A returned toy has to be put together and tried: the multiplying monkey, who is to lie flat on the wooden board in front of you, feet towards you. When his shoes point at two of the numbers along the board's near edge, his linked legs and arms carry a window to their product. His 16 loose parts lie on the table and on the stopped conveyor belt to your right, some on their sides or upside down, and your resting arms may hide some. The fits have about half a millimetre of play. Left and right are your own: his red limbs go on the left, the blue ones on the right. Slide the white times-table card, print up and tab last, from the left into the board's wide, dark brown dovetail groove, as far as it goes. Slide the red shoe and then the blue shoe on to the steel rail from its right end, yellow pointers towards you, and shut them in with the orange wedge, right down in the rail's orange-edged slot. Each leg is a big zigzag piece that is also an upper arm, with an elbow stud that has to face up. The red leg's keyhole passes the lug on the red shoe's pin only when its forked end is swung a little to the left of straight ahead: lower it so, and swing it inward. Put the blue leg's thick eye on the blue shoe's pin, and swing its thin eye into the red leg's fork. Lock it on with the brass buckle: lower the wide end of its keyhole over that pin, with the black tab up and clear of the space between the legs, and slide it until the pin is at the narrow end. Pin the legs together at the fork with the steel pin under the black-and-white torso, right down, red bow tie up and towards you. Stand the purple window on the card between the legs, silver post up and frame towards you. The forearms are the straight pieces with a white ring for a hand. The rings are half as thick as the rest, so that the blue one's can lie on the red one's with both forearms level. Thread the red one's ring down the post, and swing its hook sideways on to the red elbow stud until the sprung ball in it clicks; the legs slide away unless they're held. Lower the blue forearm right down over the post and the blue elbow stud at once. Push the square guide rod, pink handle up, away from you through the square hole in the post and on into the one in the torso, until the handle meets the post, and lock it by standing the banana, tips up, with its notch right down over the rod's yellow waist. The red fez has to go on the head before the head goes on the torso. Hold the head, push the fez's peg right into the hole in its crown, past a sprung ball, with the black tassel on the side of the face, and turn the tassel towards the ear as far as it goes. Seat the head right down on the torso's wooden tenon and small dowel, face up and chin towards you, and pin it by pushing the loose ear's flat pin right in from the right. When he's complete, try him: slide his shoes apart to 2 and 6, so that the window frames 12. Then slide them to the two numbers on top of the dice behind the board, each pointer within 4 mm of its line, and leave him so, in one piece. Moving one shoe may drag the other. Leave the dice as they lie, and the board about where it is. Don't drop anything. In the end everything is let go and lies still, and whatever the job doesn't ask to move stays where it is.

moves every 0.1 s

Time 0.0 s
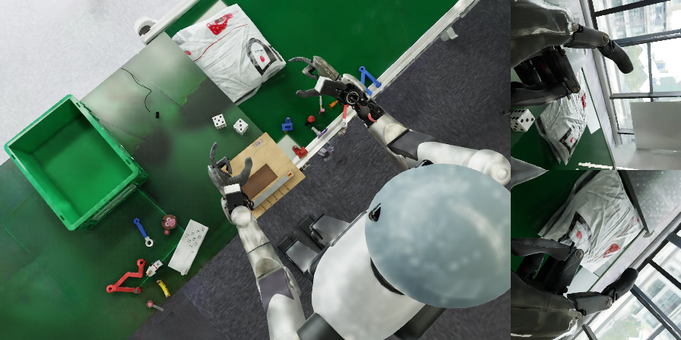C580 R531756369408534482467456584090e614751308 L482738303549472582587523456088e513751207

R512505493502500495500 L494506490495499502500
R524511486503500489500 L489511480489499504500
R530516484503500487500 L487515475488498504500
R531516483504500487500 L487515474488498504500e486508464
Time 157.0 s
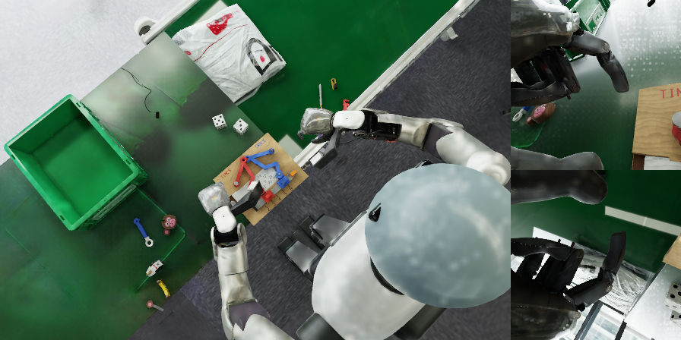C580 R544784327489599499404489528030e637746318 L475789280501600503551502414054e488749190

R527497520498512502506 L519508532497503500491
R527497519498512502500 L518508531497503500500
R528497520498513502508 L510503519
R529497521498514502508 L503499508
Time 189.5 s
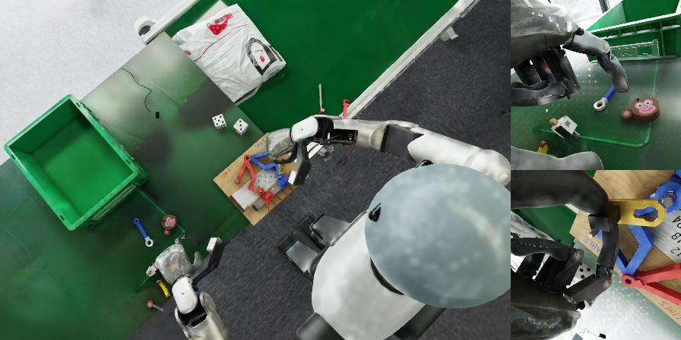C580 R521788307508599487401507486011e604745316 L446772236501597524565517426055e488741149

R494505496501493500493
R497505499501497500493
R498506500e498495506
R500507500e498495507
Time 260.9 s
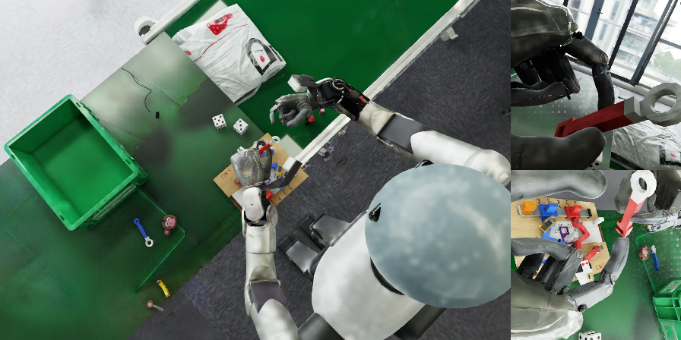C580 R518742329468486406407526527039e604743319 L506749312527559576550559436012e502751202

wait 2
L497508497495503505492
L494516495490507510492
L490518493489509512492
L490517493489509512492
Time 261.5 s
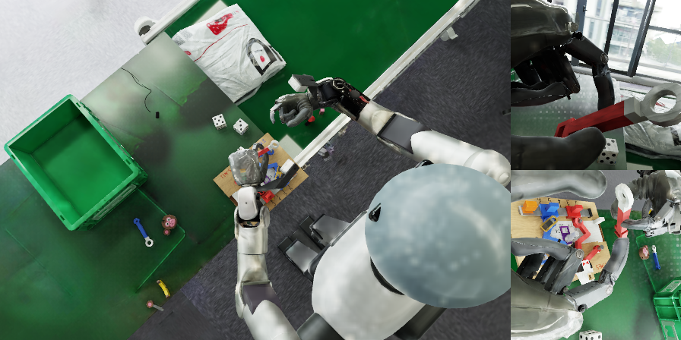C580 R518743329468486406407526528039e604743319 L503756309526572564536554424012e495749202

L491517493488508512492
L491517493488508512492
L491516494489509512492
L490517494489509512492
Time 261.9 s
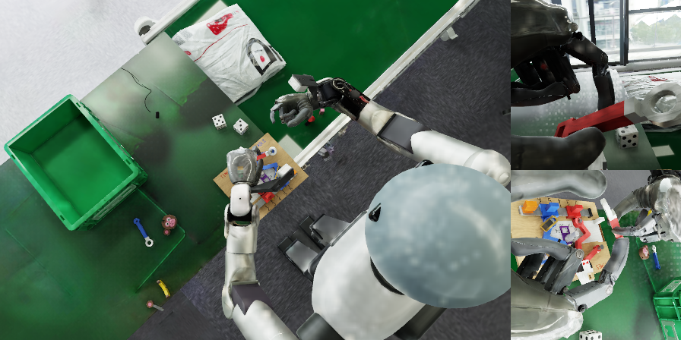C580 R518743329468486406407526528039e604743319 L500763307520586547517544412012e487746202

L490518493489509512492
L490518493488508512492
L490518494488508512492
L491517494489509512492
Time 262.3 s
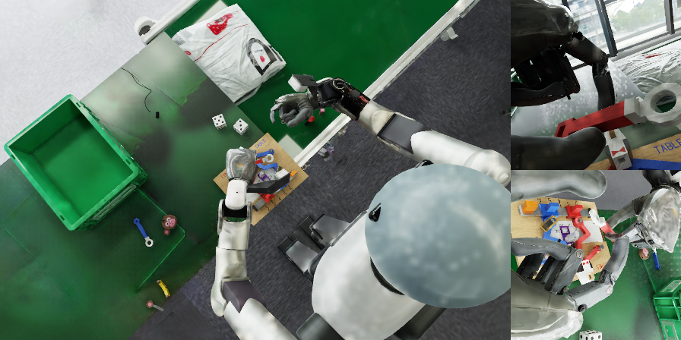C580 R518743329468486406407526528039e604743319 L497771304510595529498530405012e481741205

L490518494489509512492
L490518494488508512492
L490518494488508512492
L491517494489509512492
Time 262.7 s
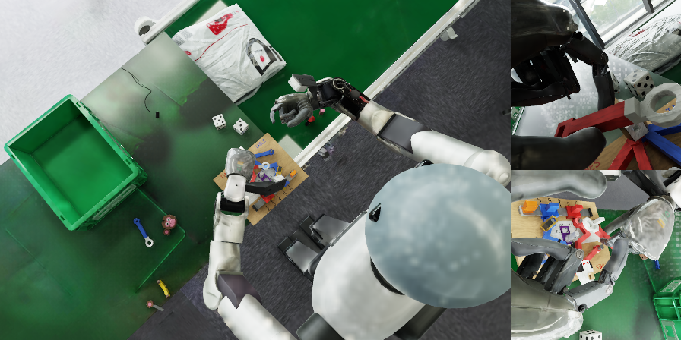C580 R518743329468486406407526528039e604743319 L493779301496599512482511402012e477736210

L493516495490508510492
L494514497492506508492
L495512498493505507492
L497507498496503505492
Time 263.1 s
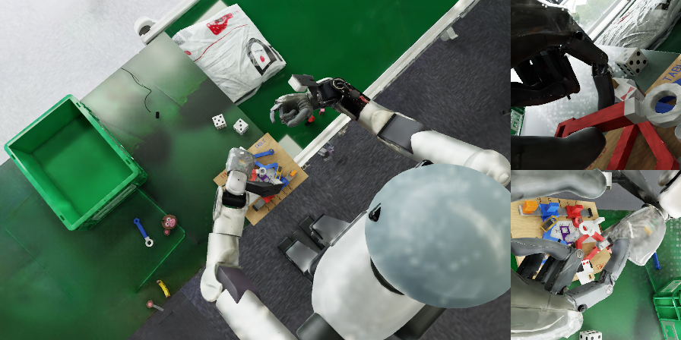C580 R518743329468486406407526528039e604743319 L491785299485599502474498404012e476733214

L499505500
L500507500
L501508500
L501508499499501500492
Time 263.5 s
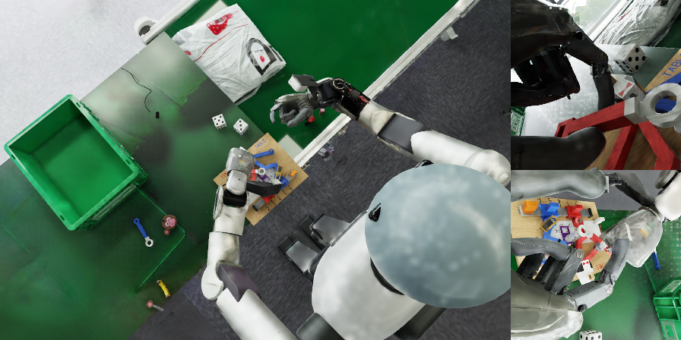C580 R518743329468486406407526528039e604743319 L491787299484599501473497404012e477733215

L501508498
L501507499
L501507499
L502505499
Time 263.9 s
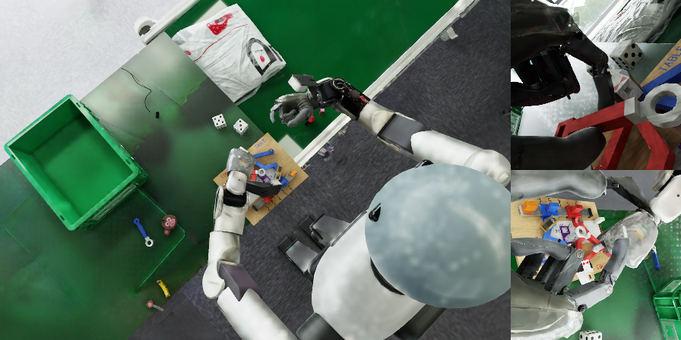C580 R518743329468486406407526528039e604743319 L491789299484599501473497404012e477733215

L501503499
L501502499
L501502499
L501502499
L501502499
hold
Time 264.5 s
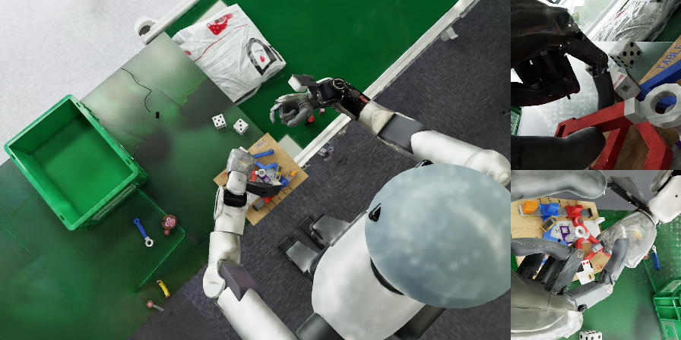C580 R518743329468486406407526528039e604743319 L491790299484599501473496404012e478734216

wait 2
L500503500499499501492
L500505501498498502492
L501503501
hold
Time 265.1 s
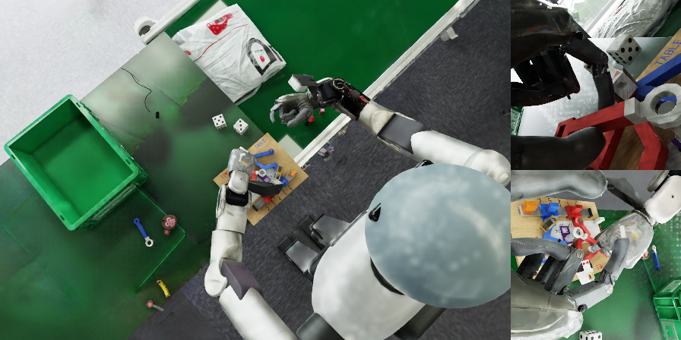C580 R518743329468486406407526528039e604743319 L491791299483598499474494404012e479734216

hold
L500502500
L500505500
L500506500
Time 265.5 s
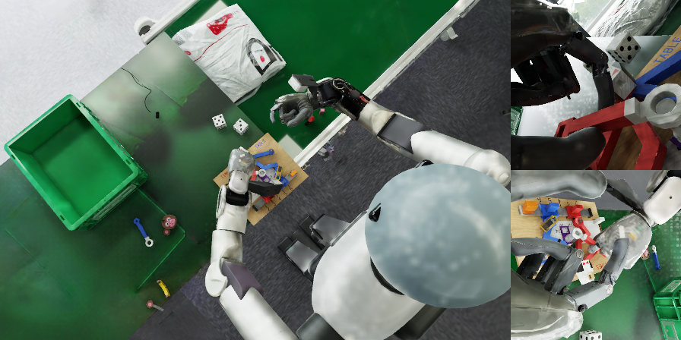C580 R518743329468486406407526528039e604743319 L491792299482598499474494404012e479734217

L500506500
L500503500
hold
hold
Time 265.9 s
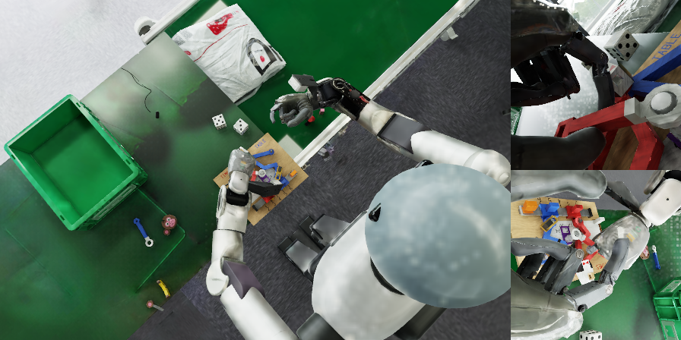C580 R518743329468486406407526528039e604743319 L491793299482598499474494404012e480734217

hold
L500504500
L500508500
L500507499
L501506500
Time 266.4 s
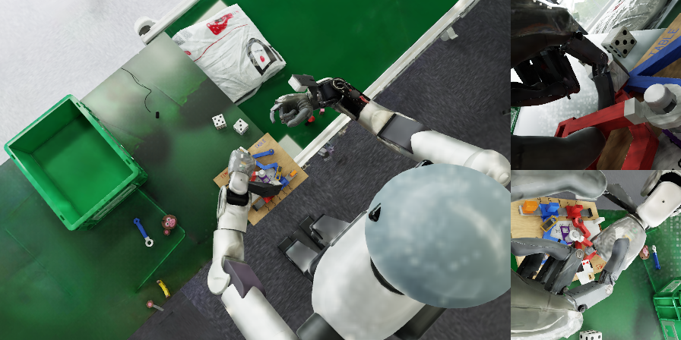C580 R518743329468486406407526528039e604743319 L491796299482598499474494404012e481734217

L500506500
L501506500
L500505500
L500505500
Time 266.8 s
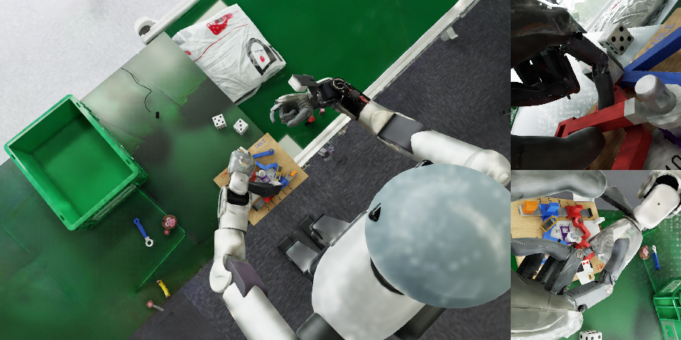C580 R518743329468486406407526528039e604743319 L491798299482598499474494404012e482735218

L500505500
L501504499
L501502499
L500500500
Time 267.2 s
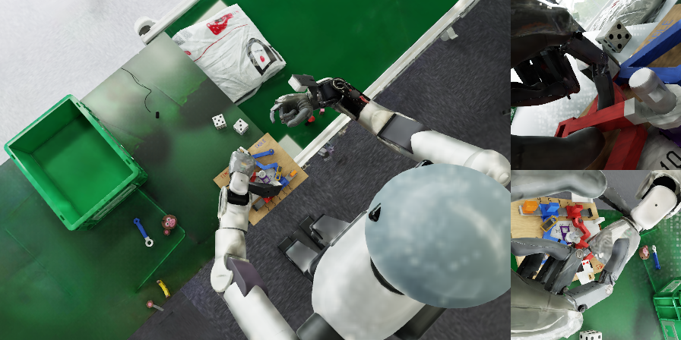C580 R518743329468486406407526528039e604743319 L491799299482598499474494404011e482735218

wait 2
L499500498500496500492
L499500497500493500492
L499500496500491499492
L500500496500491499492
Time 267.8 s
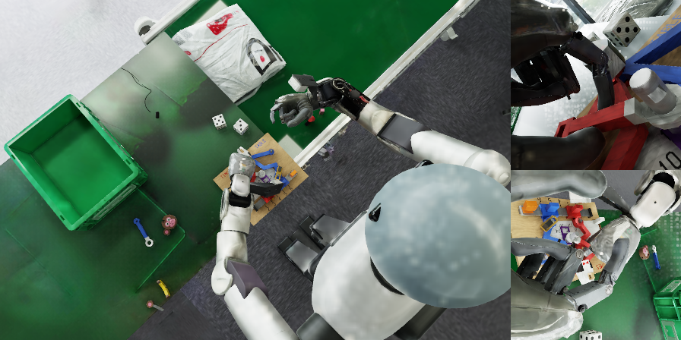C580 R518743329468486406407526528039e604743319 L491799298482598497484494401011e483737216

L500500495501491500492
L501500495501491500492
L501500495500492499492
L501500496500492499492
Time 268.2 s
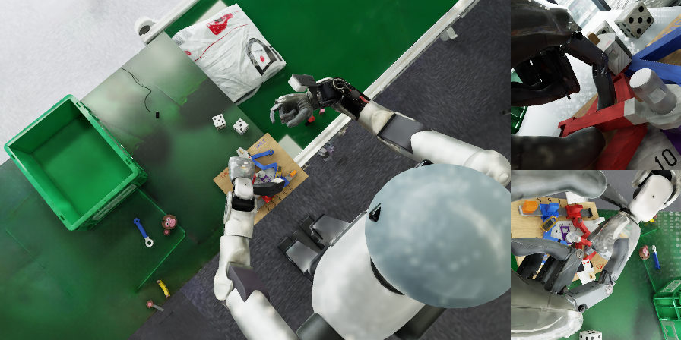C580 R518743329468486406407526528039e604743319 L491799297483598496496495400011e484740213

L501500496500491499492
L501501495500491499492
L501500497500495499492
L502501498
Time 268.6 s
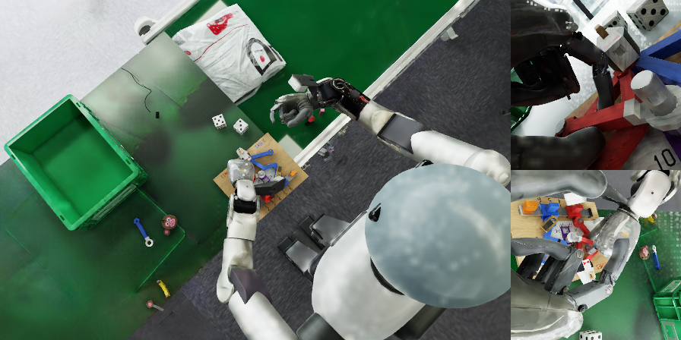C580 R518743329468486406407526528039e604743319 L491799295483598494506495400011e486741211

hold
hold
L501501499499500500521
L501501499499500500521
L501500499500500500513
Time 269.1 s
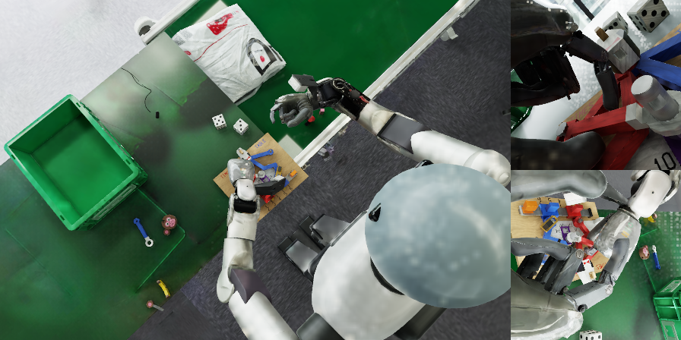C580 R518743329468486406407526528039e604743319 L491798296483598495506496400022e486741211

L501502498499500500505
L501503498
L500503498
L500502498
L500502498
L500502498
L500502498
L500502498
L500502498
L500502498
L500502498
L500502498
L500502498
L500502498
L500502498
L500502498
L500502498
L502488498
L503474499
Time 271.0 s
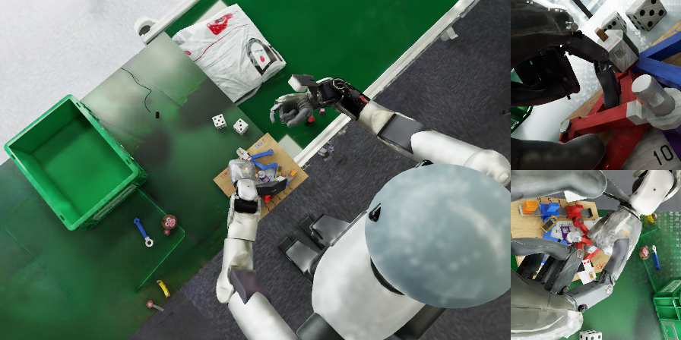C580 R518743329468486406407526528039e604743319 L493796295484598492506493400024e485741210

L488472496502495500500
L473478489502490501500
L479490490501492501500
L480497490501492501500
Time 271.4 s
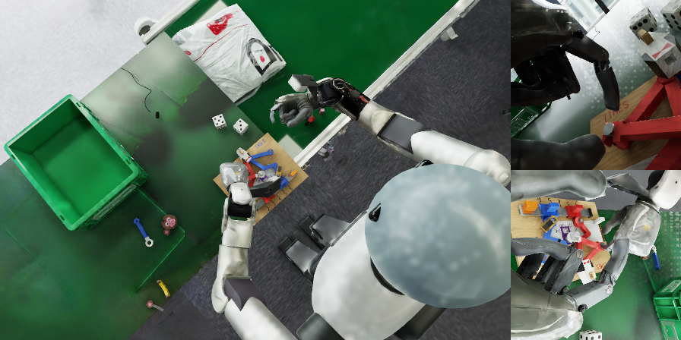C580 R518743329468486406407526528039e604743319 L486789291484598492516495401024e482742205

L474500485501489500500
L468501481501488501500
L468502481501488501500
L468502482501487501500
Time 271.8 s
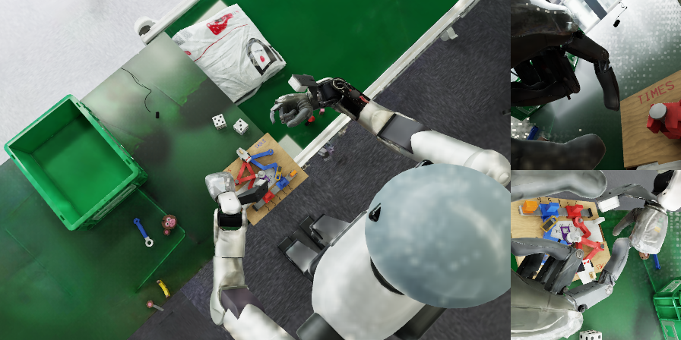C580 R518743329468486406407526528039e604743319 L474790284485598490532495405024e481744198

L468501482501487501500
L469501482501487501500
L468501482501487501500
L469501482501488501500
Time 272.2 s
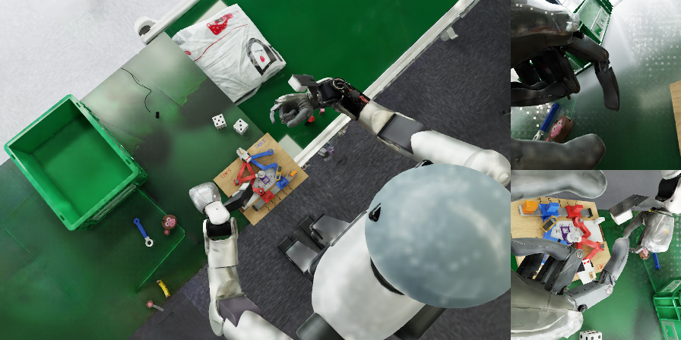C580 R518743329468486406407526528039e604743319 L462791276487598488549496413024e480745192

L468501482501488501506
L468501482501487501506e505504492
L468501482500487501500e507505494
L471503482500487500505
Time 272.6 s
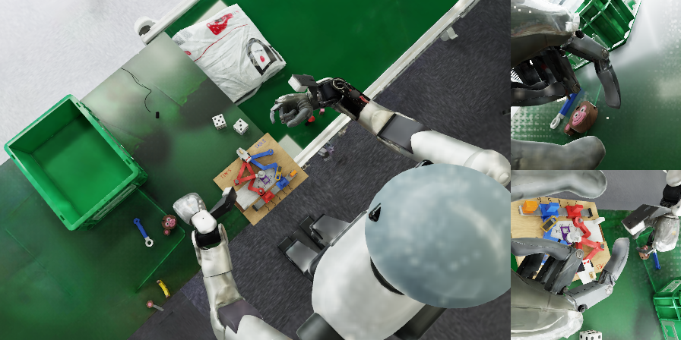C580 R518743329468486406407526528039e604743319 L449792269488598486564497423028e481746189

L469502482501487501505
L468501482501487501500
L468501481501487501507
L467501481501487501507e504502501
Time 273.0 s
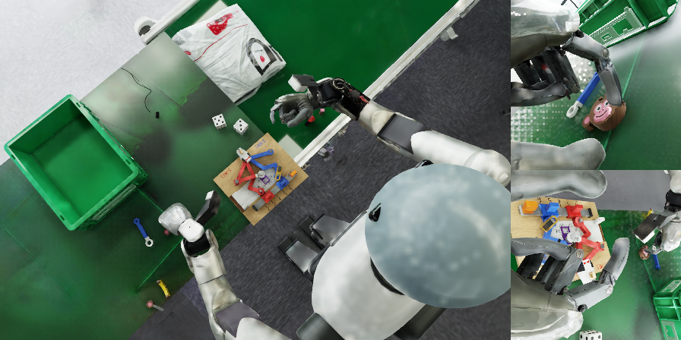C580 R518743329468486406407526528039e604743319 L437793261490598485577498436032e481746187

L468502481500488501505e504502503
L471502483501488500509
L469501482501487501509
L468499483501487501505
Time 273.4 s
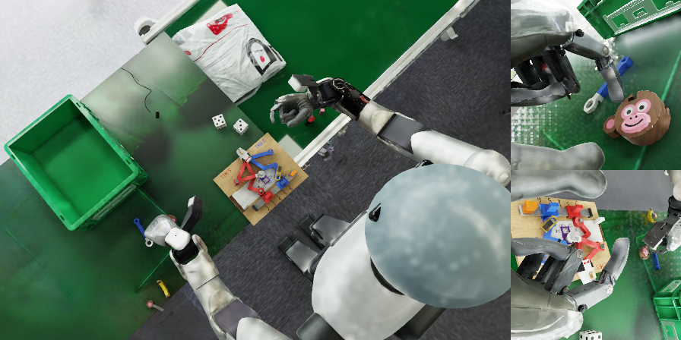C580 R518743329468486406407526528039e604743319 L425795253493598484587498450039e481746188

L467499483501487501509
L466499483501487502509e497497511
L469498484501488501505e498497512
L483498493501493500500
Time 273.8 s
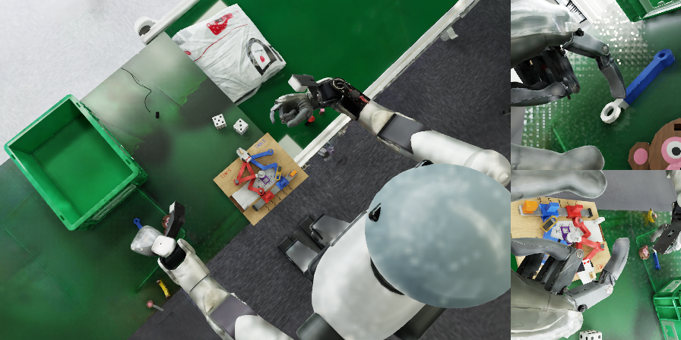C580 R518743329468486406407526528039e604743319 L414796246495598483594498465045e480745191

L484497494501494501509
L483498493501494501509
L483498493501494501505
L485497495500495501500
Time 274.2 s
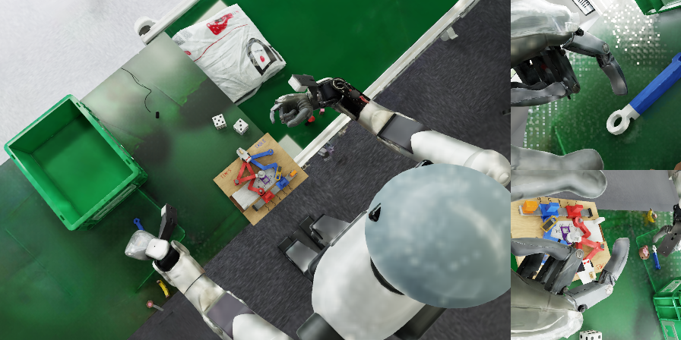C580 R518743329468486406407526528039e604743319 L409797243497598483596498472051e478743192

L488496496500495501500
L489496497501496502500
L491497497501497501500
L492497497
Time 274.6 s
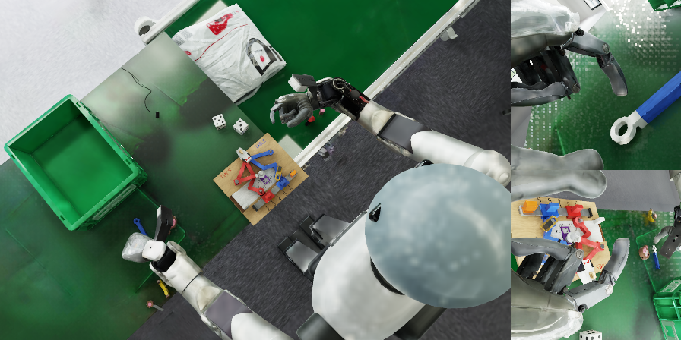C580 R518743329468486406407526528039e604743319 L406797241497598483597499476051e477742194

L491496498500498501500e499498506
L491497498501497501500e500499506
L494498500501497501500
L495497500
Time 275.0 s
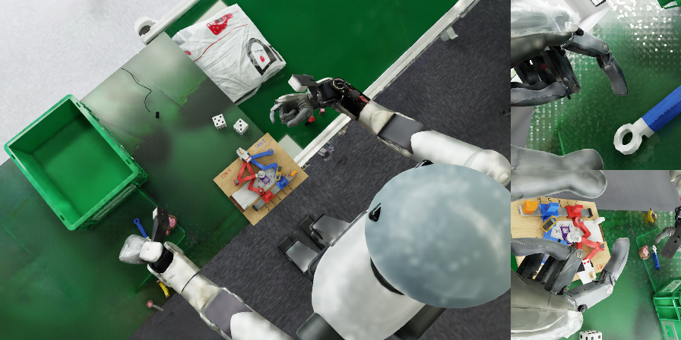C580 R518743329468486406407526528039e604743319 L404797240497598483598499479051e476742195

L497496501
L497496502
L498497502
L498497501
L497497501
L498498501
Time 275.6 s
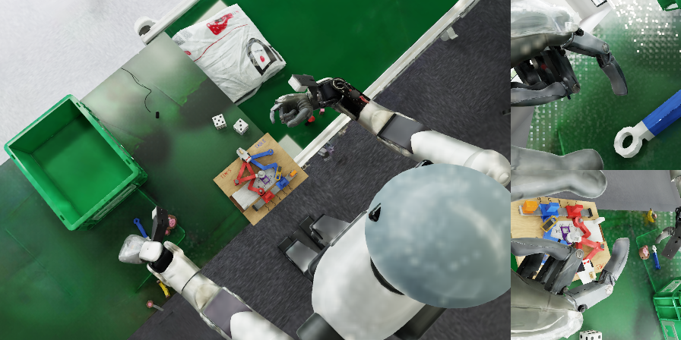C580 R518743329468486406407526528039e604743319 L403796240496598483598500479051e476742195

L499498501
L500499500
hold
hold
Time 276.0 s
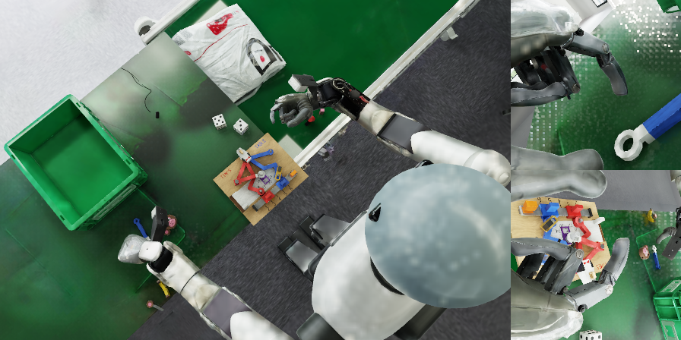C580 R518743329468486406407526528039e604743319 L403796240496598483598500480051e476741195

hold
L500510499500501500487
L500519499500501501487
L500519498499501501490
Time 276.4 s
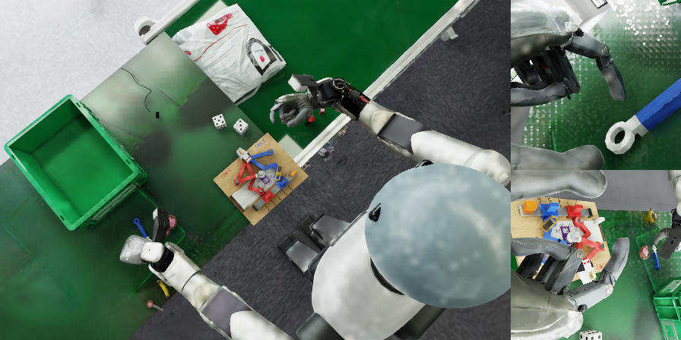C580 R518743329468486406407526528039e604743319 L403801240495598483598501479042e476741196

L500515499
L500510500
L500506501
L500503502500500500488
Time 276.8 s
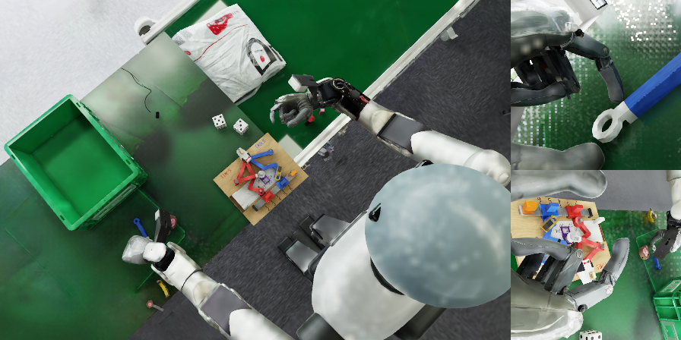C580 R518743329468486406407526528039e604743319 L403805239495598482598501479035e475740198

L500503501500500500488
L500501501500500500472
L500501501500500500477
L500500501500500500479
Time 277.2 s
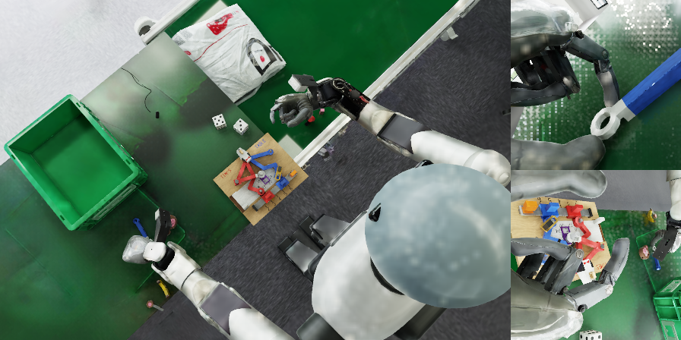C580 R518743329468486406407526528039e604743319 L403805240495598483598502479025e475740199

L501500500500500499479
L501500500500500499479
L500492500
L500483500
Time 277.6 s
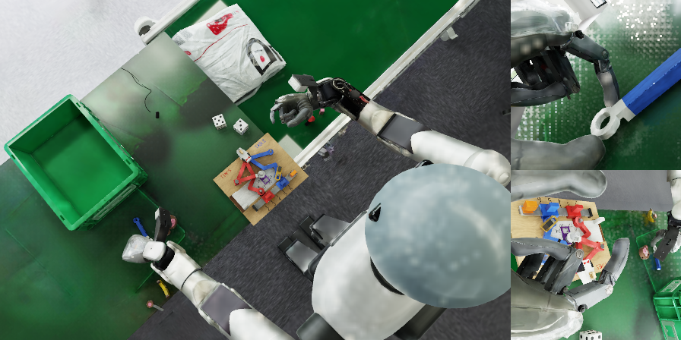C580 R518743329468486406407526528039e604743319 L403803240496598483598501479025e475740198

L499479499
L499479498
L499488498
L499497498
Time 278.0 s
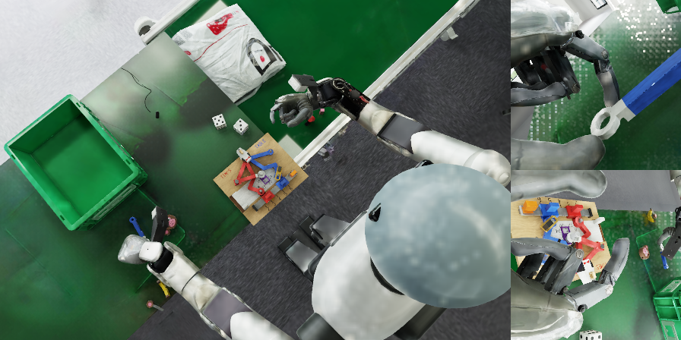C580 R518743329468486406407526528040e604743319 L403797240495598483598501479025e476742195

hold
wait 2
R500500499505501499500 L512495507501505501490
R499500498510502499500 L524491515502509502490
R500501497512502499500 L531492519502511502490
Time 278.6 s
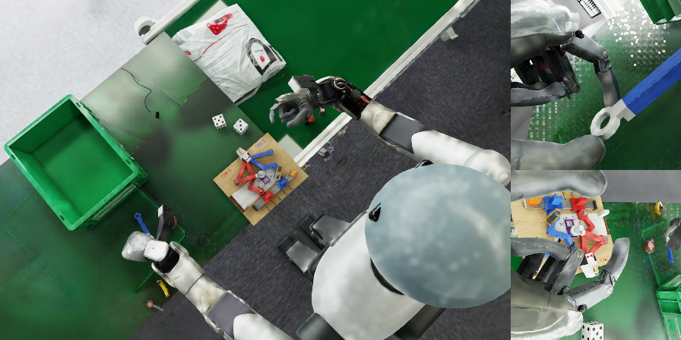C580 R517742329466495406408524532040e605743319 L408794244492599485596504471025e480744192

R501501498507501499500 L521497512501507501490
R501501498506501499500 L520496512501507501490
R500502498510502499500 L526492516502509502490
R500501497512502499500 L531491520502511502490
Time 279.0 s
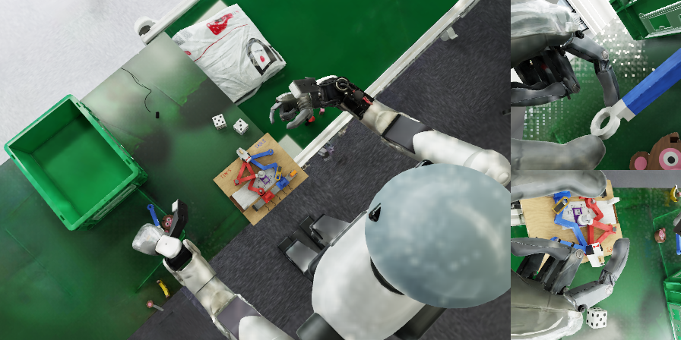C580 R517742328464508407409520537040e607744319 L418791250488599489592507460025e484748189

R500500498507501499500 L520496511501507501490
R500501498506501499500 L519495512501507502490
R500502498510502499500 L525491516502509502490
R500501497512502499500 L531490520502511502490
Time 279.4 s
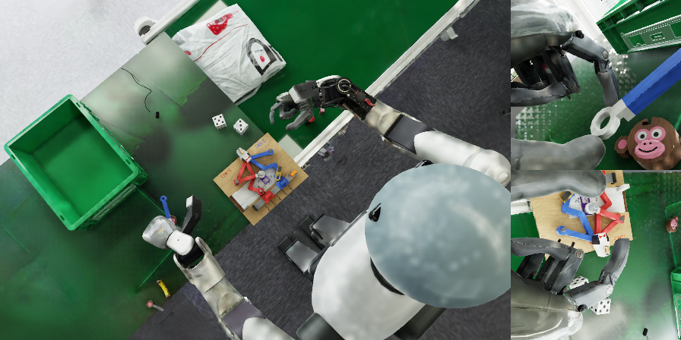C580 R517742327462521410410516541040e609744320 L427787255484598493586510450025e488749187

R500501498507501499500 L519495512501507501490
R500501498506501499500 L519495512501507501490
R500502497510502498500 L525491516502509502490
R500501497512502498500 L531490520503511502490
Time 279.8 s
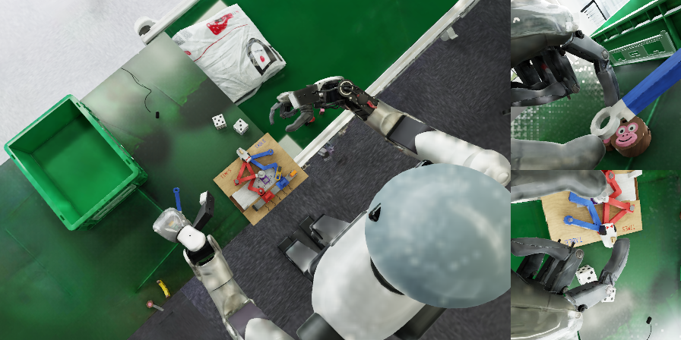C580 R517743326461533414412512545040e610745320 L436784261481598497579514441025e490751186

R501501498507501499500 L520495512501507501490
R500501498507502500500 L519495511501507501490
R500502497510502499500 L525491516502509502490
R500501496511502498500 L530490519502511503490
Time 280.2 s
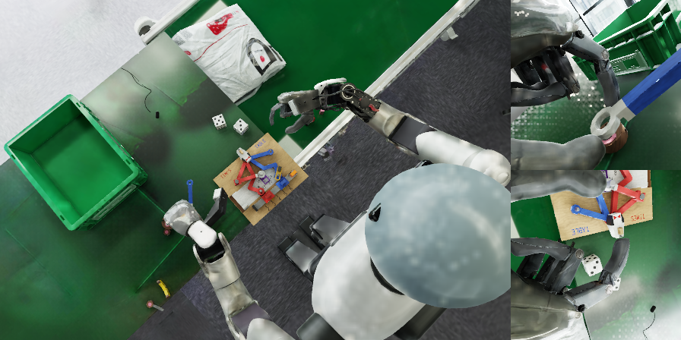C580 R517743326459545421413507549040e611745319 L446781267478598502571517432025e492751185

R500501498506501499500 L520494512501507502490
R500501498506501500505 L519494512501507501490e496499499
R500502498510502499505 L525491517502509502490e496498500
R500501497512502498500 L528488520503511503490
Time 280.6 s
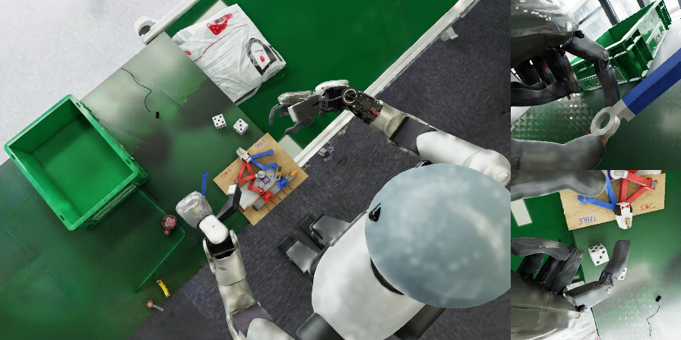C580 R516743325458555428414502551042e612745320 L455778273477597507562520424025e492751185

R500501498507501499500 L517492512502507502490
R500500498507501500500 L518492513502507502490
R500501497510502499500 L524490517502509502490
R500501496511502498500 L530488521502511502490
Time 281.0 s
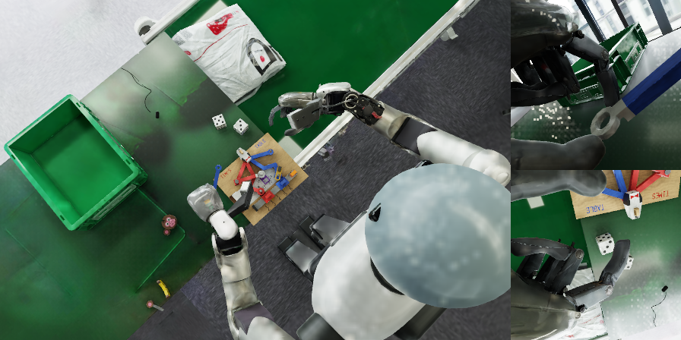C580 R516743324457565437416496553042e613745320 L464775278475596512552524418025e492751187

R500501498506501499500 L518491513502507502490
R500500498507501500505 L518491513502507502490e493497505
R500500498510502499505 L524490517502509502490e492496508
R500500497511502499500 L528487521503511503490
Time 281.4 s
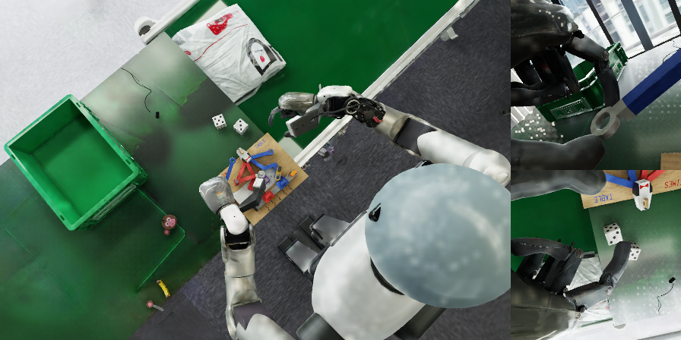C580 R516743323457573447417490554044e614745320 L473772284474595517542527413025e490750189

R500501498507501499500 L518491513502507502490
R500501497507501499500 L519491513502507502490
R500501498510502499500 L524489517502509502490
R500500497511502499500 L530487521503511502490
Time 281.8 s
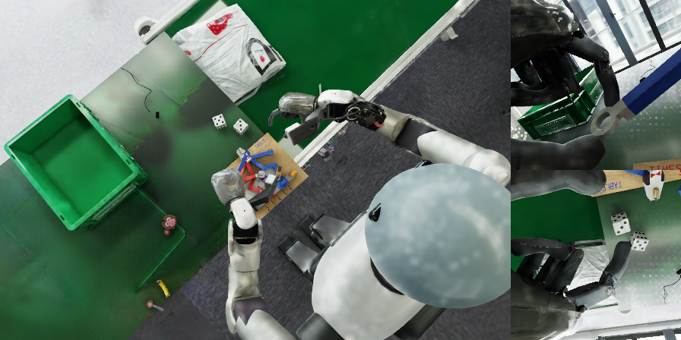C580 R516743322457580458418484555044e614745320 L483768290475594523530530410025e490749193

R500500498507501499500e497504493 L518491513502506502490
R499500497507501500506e496505491 L518492513502506502490e492494511
R498501495508501500506 L521491515502508502490e490493513
R498502495508501499500 L520491515502509503490
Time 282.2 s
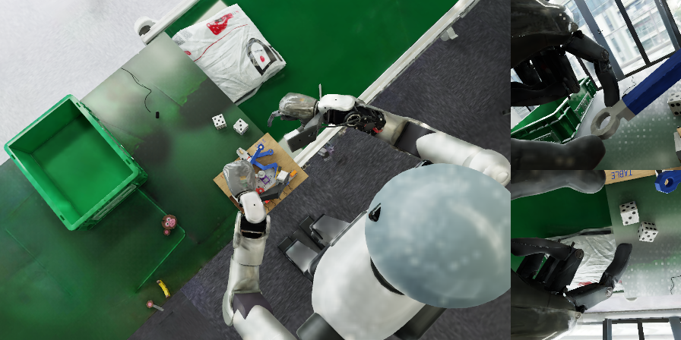C580 R515744322457585469419479554048e613747318 L491765296475593528520533408025e488748197

R499501497506501499500 L517493513501507502490
R499499497504501500500e495506489 L512495509501504501490
R497504497e494507485 L505497504
R494509493 L501499501
